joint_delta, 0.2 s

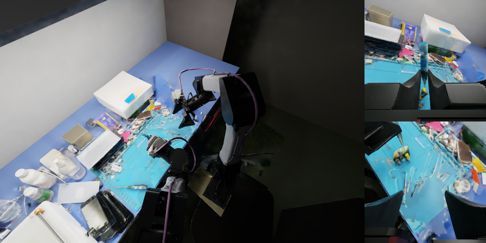R joints -41 103 65 -59 -62 -98, 307 -333 86, 54 70 -47, 79 -61 0, 86. L joints -66 132 67 73 -61 -14, 341 -179 102, 99 -9 6, -10 -93 35, 13. Camera 56 9 703, 30 -46 -83, -84 -54 0

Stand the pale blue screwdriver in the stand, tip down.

R500500500500500500501 L497516514512497510487
